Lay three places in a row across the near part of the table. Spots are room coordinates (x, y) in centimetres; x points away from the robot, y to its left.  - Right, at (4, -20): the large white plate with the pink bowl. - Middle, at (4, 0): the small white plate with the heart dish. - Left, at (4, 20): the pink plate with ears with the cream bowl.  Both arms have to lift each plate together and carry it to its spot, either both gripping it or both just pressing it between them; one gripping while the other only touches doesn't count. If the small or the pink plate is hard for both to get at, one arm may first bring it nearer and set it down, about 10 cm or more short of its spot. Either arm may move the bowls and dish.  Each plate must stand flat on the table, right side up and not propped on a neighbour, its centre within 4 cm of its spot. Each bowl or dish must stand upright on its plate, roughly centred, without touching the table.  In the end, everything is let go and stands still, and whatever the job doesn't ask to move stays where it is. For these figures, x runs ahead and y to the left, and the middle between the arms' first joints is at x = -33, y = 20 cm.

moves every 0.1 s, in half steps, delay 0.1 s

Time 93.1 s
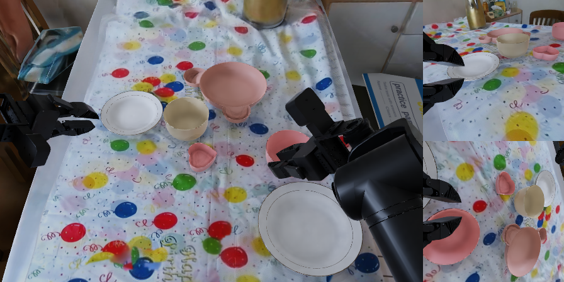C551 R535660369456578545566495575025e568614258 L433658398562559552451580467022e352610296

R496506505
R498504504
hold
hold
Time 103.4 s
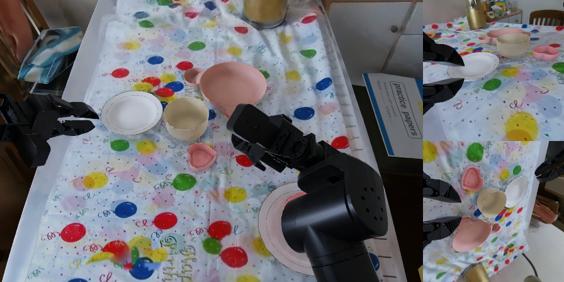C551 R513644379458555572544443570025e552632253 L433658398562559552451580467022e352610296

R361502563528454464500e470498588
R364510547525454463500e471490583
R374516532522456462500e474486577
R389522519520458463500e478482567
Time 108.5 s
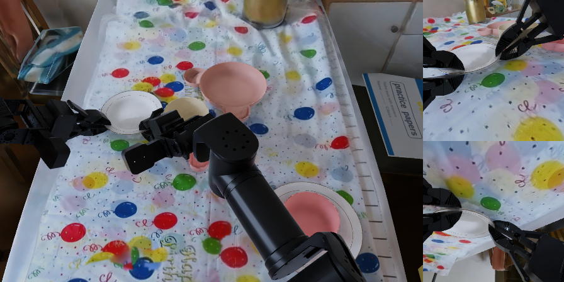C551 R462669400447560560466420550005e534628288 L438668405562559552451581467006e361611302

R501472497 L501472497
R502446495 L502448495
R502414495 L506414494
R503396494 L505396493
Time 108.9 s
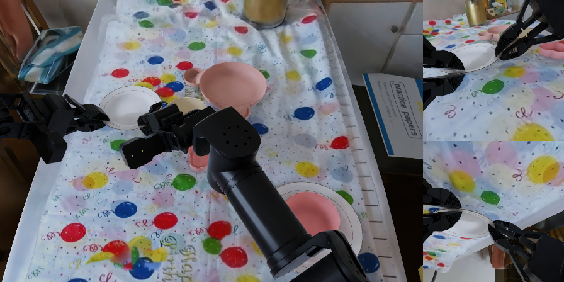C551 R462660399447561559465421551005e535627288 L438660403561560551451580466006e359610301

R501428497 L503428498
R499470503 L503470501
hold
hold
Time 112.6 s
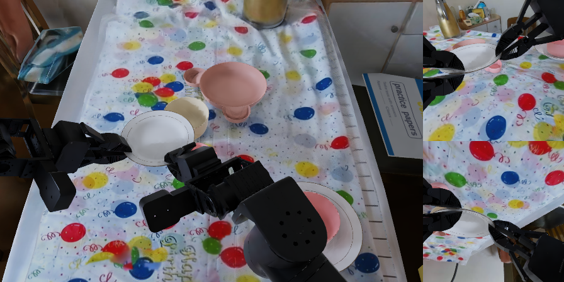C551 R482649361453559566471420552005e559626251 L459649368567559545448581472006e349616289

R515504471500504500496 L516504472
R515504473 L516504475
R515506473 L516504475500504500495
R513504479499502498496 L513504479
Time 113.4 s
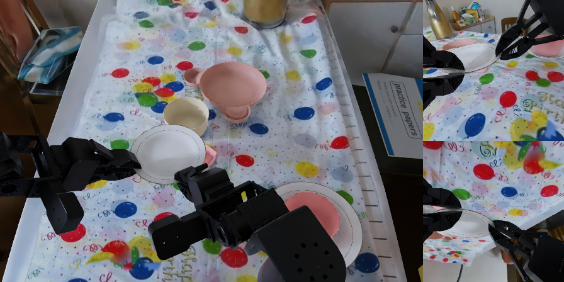C551 R487650351455559567473420553005e563622239 L464650359568559543447581474006e350618287

R516506472 L516506475
R516506475 L517506474498502501495
R517506474499502498496 L517506474498504501495
R513504479 L514504480
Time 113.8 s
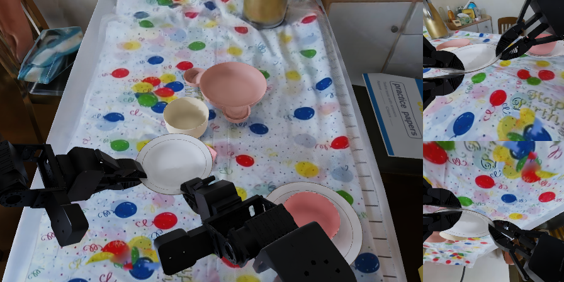C551 R491651346457560567475420555005e565618232 L468651354569559541446580475006e351620286

R513504479502502499496 L513504479
R514506476 L515506478500502500495
R517508474499502498496 L517508474
R517506474 L517506474500504500495
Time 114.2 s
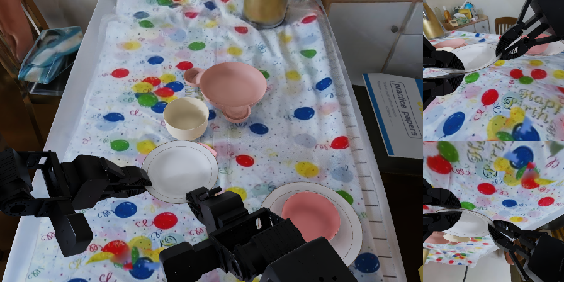C551 R494652341458560568476420555005e566615227 L471652350570559541446581475006e352621285

R516506475499502498496 L517506474
R516506472500504500496 L517506474
R516508472 L516506472500504500495
R511506480 L513506479
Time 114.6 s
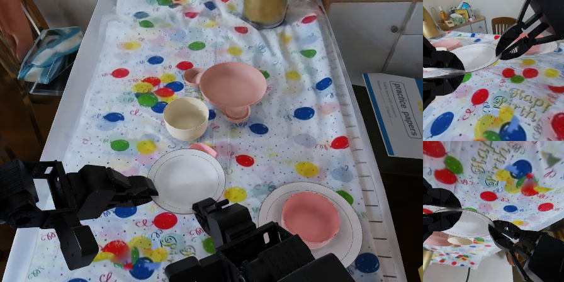C551 R497654336459559569477420555005e566612220 L474654346570559539445581477006e353623285

R512506481 L512506481
R516508479499502498496 L515508478
R517510474 L517510474
R517510474500502500496 L518510476498504501495
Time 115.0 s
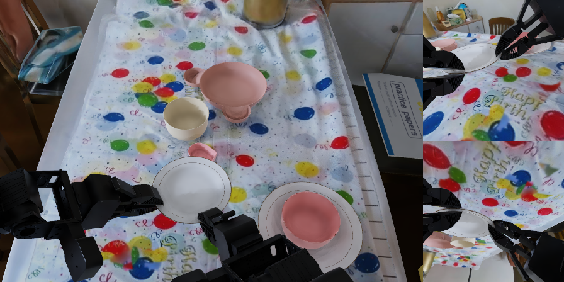C551 R499655332460560569477420556005e565609215 L477655342571559539445581477006e354625284

R518510476 L518510476
R518510476499502498496 L518510476
R517510474499504498496 L517510474
R511506482 L512508481
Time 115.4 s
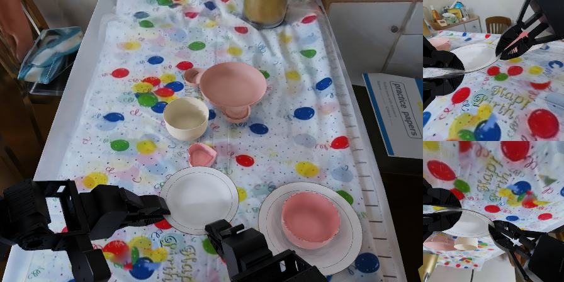C551 R502657328461560570478420556005e564606209 L480657337571559538445580478006e356626283

R510512485 L510512485500502500495
R511514487 L510514485
R510518485 L511518482
R511516487 L510516485500502500495
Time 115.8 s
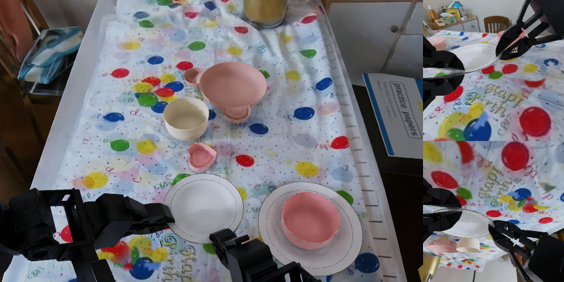C551 R504659325461560570478420556005e563604206 L482659335571559537445580478006e357628282

R509514488 L509516488
R509514488500502500496 L509514488
R507510492 L506510490498502501495
R504510495 L503512494
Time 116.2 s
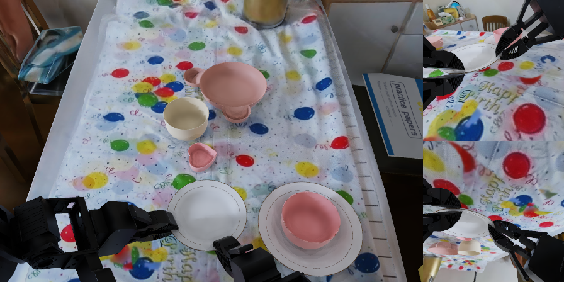C551 R505661323462560571479420556005e562603204 L483661333572559537444580479006e358629282

R503512498 L502512496
R503514498 L502514496
R503512498 L502514496
R503512498 L502512496
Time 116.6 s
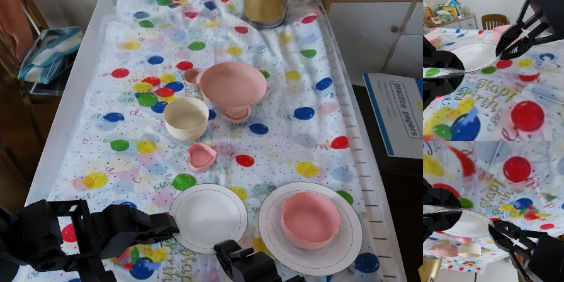C551 R506663323462560571479420556005e562603203 L484664333572559536444580479006e358629281

R502510499 L501510497
R502510499 L501510497
R502508499 L501510497
R502510499 L502510496
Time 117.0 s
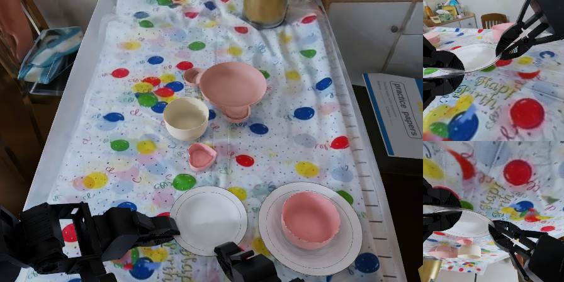C551 R506665322462560571479420556005e561603204 L484665333572560536444580479006e359629281

R502508499 L501510497
R502508499 L502510496
R502508499 L502508496
R502510499 L501510497
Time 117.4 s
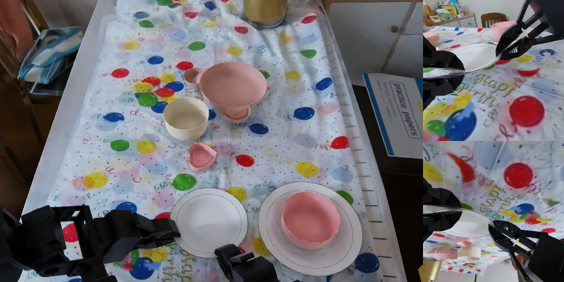C551 R506666322462560571479420556005e561604204 L484667332572560536444580479006e359630281

R502510499 L501510497
R502508499 L502510496
R503506501 L502506499
L502504499
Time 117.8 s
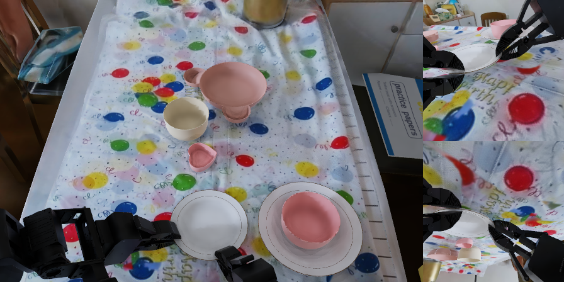C551 R506668322462560570479420556005e561604204 L484668332572560536444580479006e359630280

hold
hold
hold
R502498499501500497514 L501500497500502500514
R502498499501500497513 L501498497500502500512
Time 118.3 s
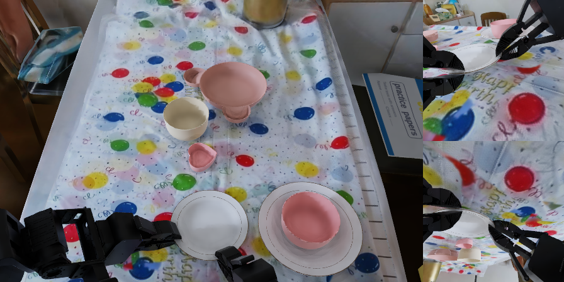C551 R506668322462560571479420556005e561604204 L484668332572560536444580479007e359630280

R504484491500500500510 L489484497500500500509
R508472482 L477470497
R509462488 L476458502
R508458498 L478454506
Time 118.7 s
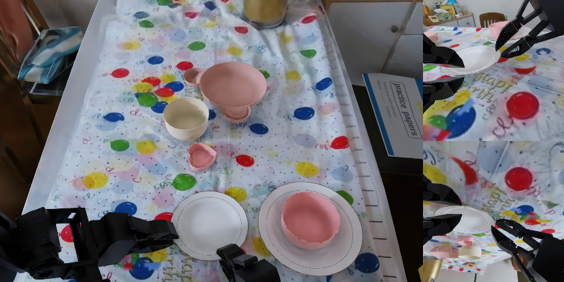C551 R508663320462560571478420556016e561601202 L482664330572560535444580479016e356628280

R508442523 L481438515
R507430540 L483426523
R505422562 L490418531
R502422568 L492420534
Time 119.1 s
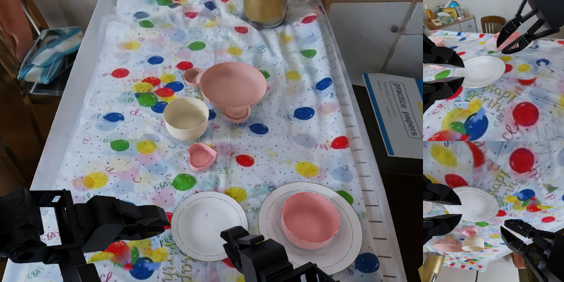C551 R509653325462561570478421557016e563601204 L479654332572560535443580479016e354626282

R501450543 L495450524
R500480516 L500478512
L499496503
hold
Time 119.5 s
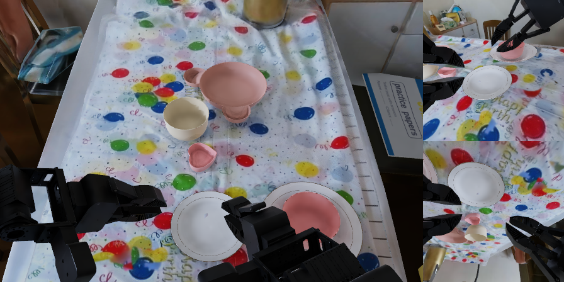C551 R509645332462560571478420556016e566603210 L478646336572560536444580479016e354623285

hold
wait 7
L485512511498498504500e497498499
L449536540489494518500e494494501
L397564574479490532500e489488504
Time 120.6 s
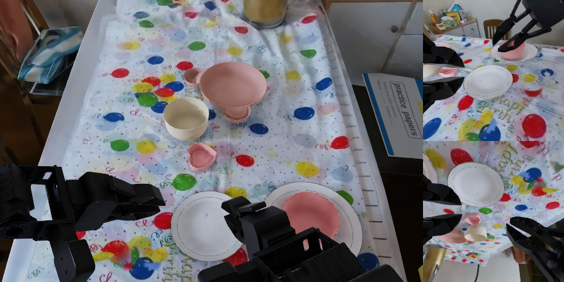C551 R509645332462560571478420556016e566603210 L475649338568565534440576476016e353622285

L353566597472484539500e485482506
L321550597466482538500e481478506
L313524583465484531500e481478506
L323502566470484524500e482480505
